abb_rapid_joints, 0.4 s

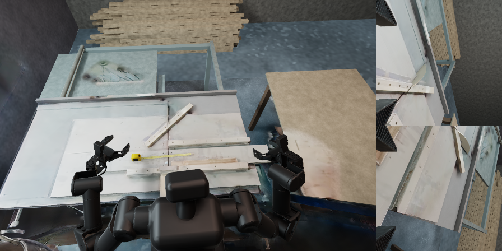R joints 9 -34 -49 -145 12 82 88, 372 -433 237, 74 32 -59, 41 -91 1, 108. L joints 12 34 35 -132 33 48 -39, 472 339 216, 84 -47 -27, -50 -87 -4, 108. Camera -137 3 1248, 55 -4 -84, -6 -100 0
T_ROB_R: MoveAbsJ [9.2,-34.4,-49.4,-144.6,12.0,81.8,88.4], vmax, fine, tool0;
T_ROB_R: g_MoveTo 108.0;
T_ROB_L: MoveAbsJ [12.4,33.7,34.9,-132.3,32.7,47.8,-39.1], vmax, fine, tool0;
T_ROB_L: g_MoveTo 108.0;

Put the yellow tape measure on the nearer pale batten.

T_ROB_L: MoveAbsJ [12.7,42.4,30.4,-113.8,30.0,28.9,-59.6], vmax, fine, tool0;
T_ROB_L: g_MoveTo 100.5;
